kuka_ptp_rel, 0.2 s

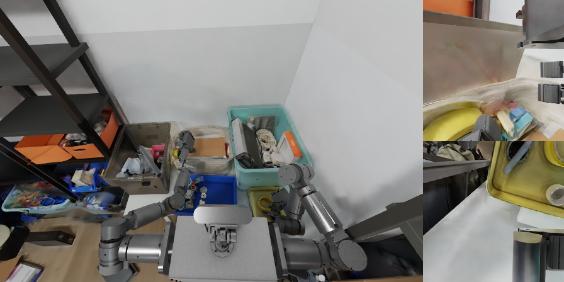R joints 9 110 -58 -131 36 97 136, 279 -379 143, -33 -37 -87, -91 38 19, 120, tips -60 -31 151, -101 -167 146, -77 -188 143, -6 -90 63. L joints -129 -118 -123 42 -119 -12 50, 733 303 221, 12 78 -61, 95 9 30, 68, tips -58 74 135, -70 148 129, -49 176 130, -11 105 33. Camera -111 8 1214, 66 5 -75, 3 -100 -3

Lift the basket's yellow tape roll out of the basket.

R: PTP_REL {A1 0.09, A2 -0.02, A3 -0.07, A4 0.00, A5 -0.12, A6 -0.15, A7 -0.01}
R: GRIP(124.0)
L: PTP_REL {A1 -0.55, A2 -0.36, A3 -2.01, A4 -1.62, A5 -2.01, A6 -1.14, A7 4.63}
L: GRIP(88.2)
L: SET_thumb({thumb_x -1.2, thumb_y -4.2, thumb_z 2.8})
L: SET_index({index_x -2.1, index_y 4.2, index_z 0.8})
L: SET_middle({middle_x -2.5, middle_y 5.0, middle_z -0.1})
